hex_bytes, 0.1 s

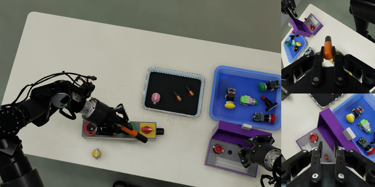R 358 1217 134, -28 87 40, 75 -5 65, 30. L -45 1163 177, 71 63 -31, -68 50 -55, 23. Camera 1374, 0 97 25, 100 0 0

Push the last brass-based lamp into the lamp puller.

6E97F38A182A8267F6A6D800800800800800800E7B
